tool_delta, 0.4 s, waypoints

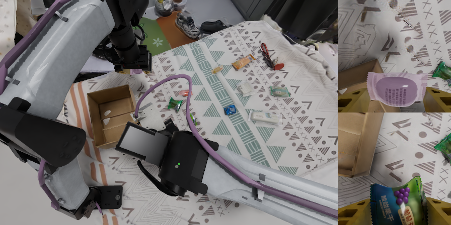R -32 438 68, -20 89 40, 84 -6 54, 49. L -104 399 267, 1 100 5, 100 -1 1, 52. Camera 551, 1 96 29, 100 -1 0

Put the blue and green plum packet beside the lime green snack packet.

R499587539470510557498 L500501499500501500498
